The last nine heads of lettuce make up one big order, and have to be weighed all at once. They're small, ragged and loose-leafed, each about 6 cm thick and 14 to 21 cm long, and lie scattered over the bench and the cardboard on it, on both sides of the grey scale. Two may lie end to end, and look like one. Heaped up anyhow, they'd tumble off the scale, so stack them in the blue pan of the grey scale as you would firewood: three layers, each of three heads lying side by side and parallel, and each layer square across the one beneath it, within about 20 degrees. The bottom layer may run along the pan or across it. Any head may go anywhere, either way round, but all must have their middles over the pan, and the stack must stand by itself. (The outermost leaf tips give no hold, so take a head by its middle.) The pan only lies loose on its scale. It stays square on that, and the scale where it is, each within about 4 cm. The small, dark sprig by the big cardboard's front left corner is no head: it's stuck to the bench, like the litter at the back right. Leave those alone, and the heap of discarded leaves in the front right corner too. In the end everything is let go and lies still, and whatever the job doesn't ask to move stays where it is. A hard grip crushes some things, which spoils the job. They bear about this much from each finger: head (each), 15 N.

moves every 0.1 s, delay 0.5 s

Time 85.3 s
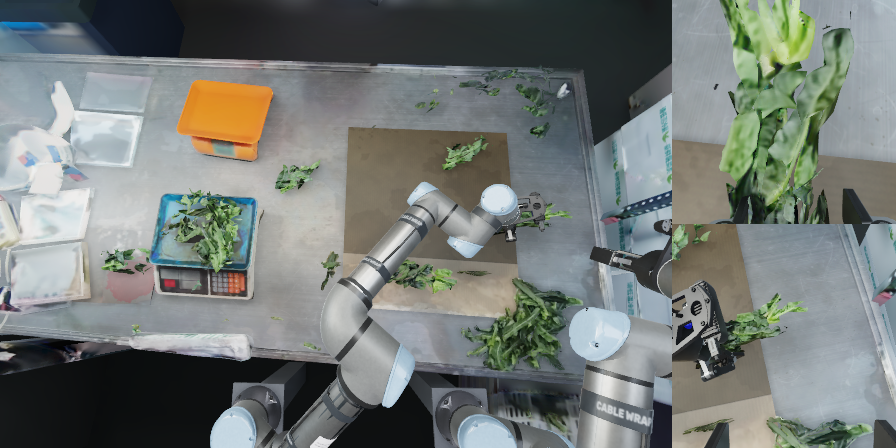C575 R642691279510593536596500473087 L626768315546589502506499400058

hold
hold
hold
L500502500
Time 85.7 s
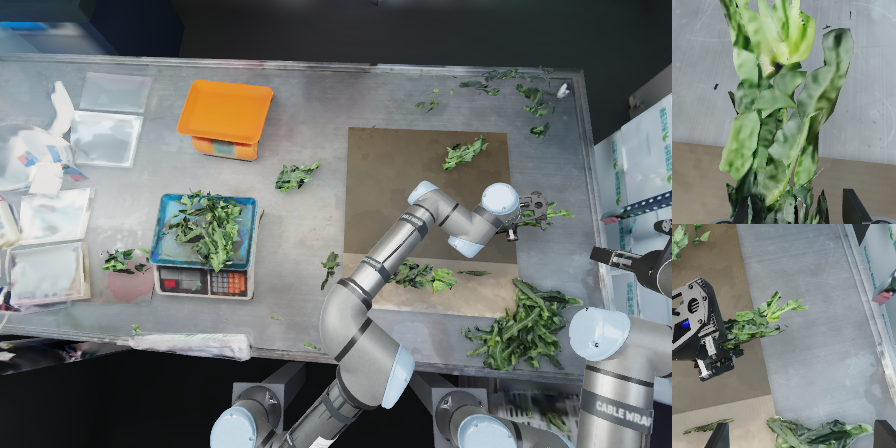C575 R642691279510593536596500473087 L626766315546589502506499400058

L500502500
hold
hold
hold
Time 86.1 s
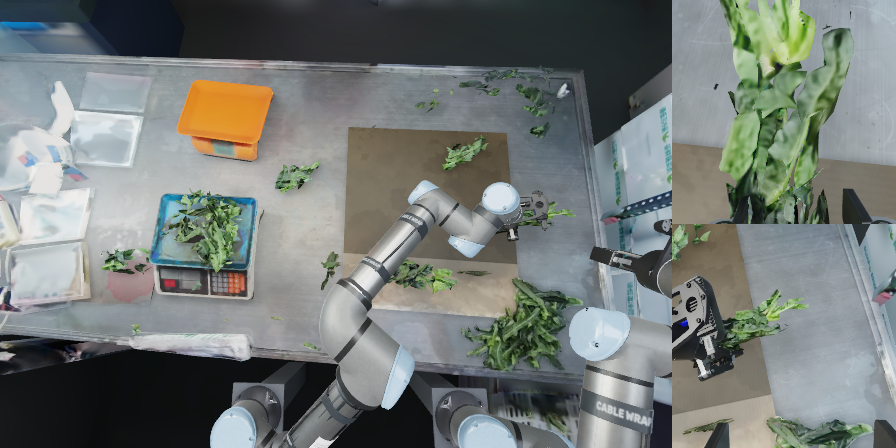C575 R642691279510593536596500473087 L626765315547588502506499400058

hold
L495500506500499500500
L481495521500497500500
L457487545500493500500
L427476572500488500500
L393464598501483500500
L407469583501486500500
L379463595501482500500
L407471570501487500500
L372464584500482500500
L399471563500486500500
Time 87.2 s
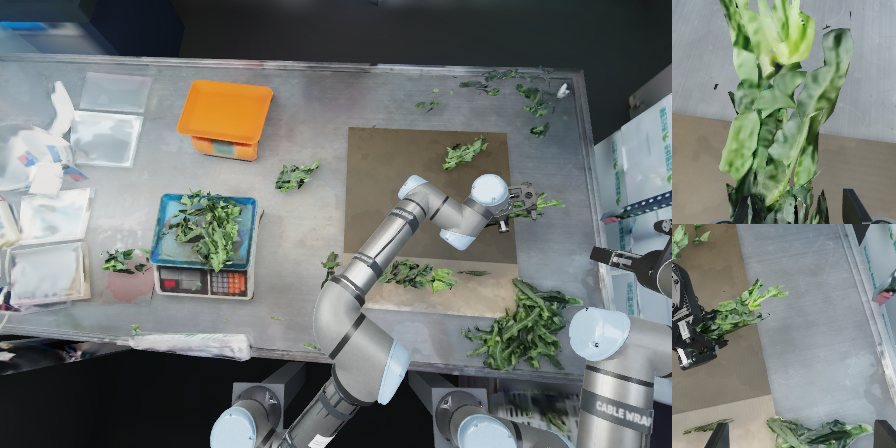C575 R642691279510593536596500473087 L614763327546589505513499401058

L358463576500481499500
L387471557500485499500
L343463566501479500500
L376471548501484500500
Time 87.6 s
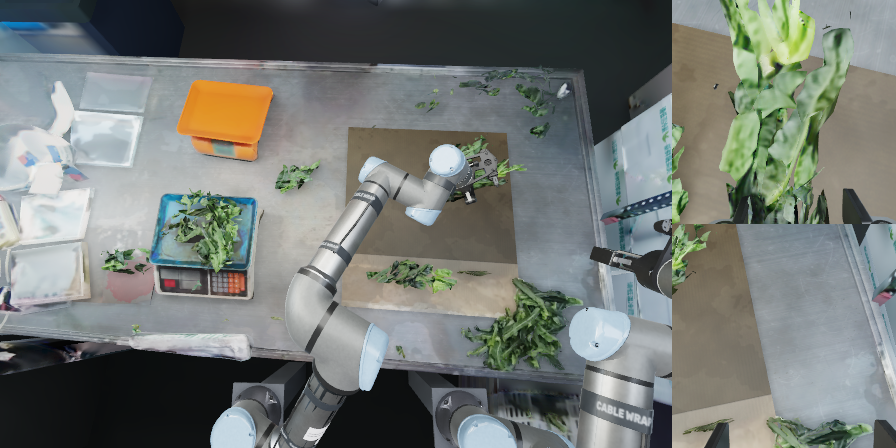C575 R642691279510593536596500473087 L587756347545589512526500403058

L407478534501488500500
L368471537501483500500
L396477527500487500500
L339468530500479500500
